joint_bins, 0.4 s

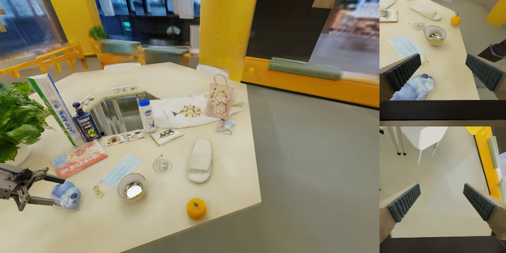R joints 99 50 54 118 31 0 -126, 465 -620 248, 62 -8 -78, 50 -73 47, 75. L joints -76 36 116 -97 -15 -62 -51, 486 421 154, 11 -77 -63, -95 -27 16, 76. Base. Head 0 40. Camera 212 -1 642, 77 1 -63, 0 -100 -1

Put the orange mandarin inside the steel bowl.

128 128 128 128 128 128 128 254 128 128 128 128 128 128 128 255 144 131 123 128 128
